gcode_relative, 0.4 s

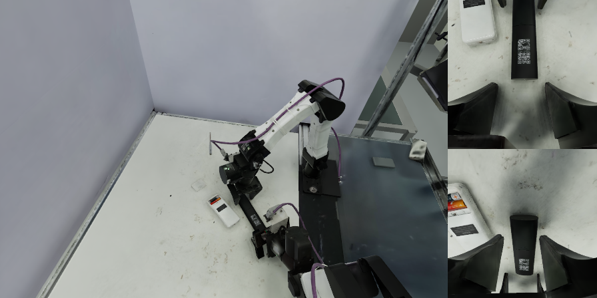R 254 -126 34, 15 -15 -98, -82 -58 -4, 51. L 170 -7 22, 54 -72 -43, -80 -60 0, 72. Camera 234 381 826, 12 -67 -73, -98 -19 1

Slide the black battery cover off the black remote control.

T1 G91 G1 X-0.4 Y-0.6 Z-0.5 A0.1 B-0.2 C0.0 S50.4
T2 G91 G1 X2.3 Y-2.5 Z-7.5 A0.7 B0.3 C0.1 S72.4
